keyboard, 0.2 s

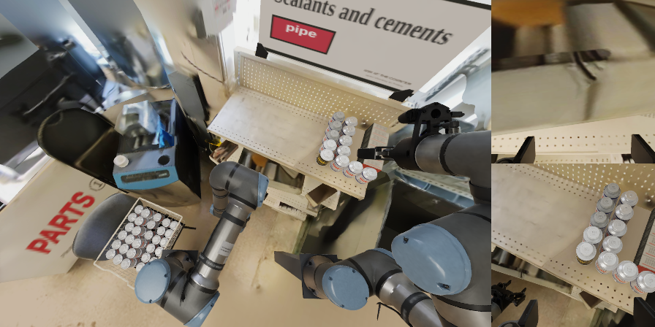R 368 466 239, 1 88 47, 100 0 0, 88. L 72 1148 338, 31 70 64, 90 -1 -44, 88. Camera 874, -1 91 41, 100 1 0

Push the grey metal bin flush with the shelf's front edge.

L> d5 w9
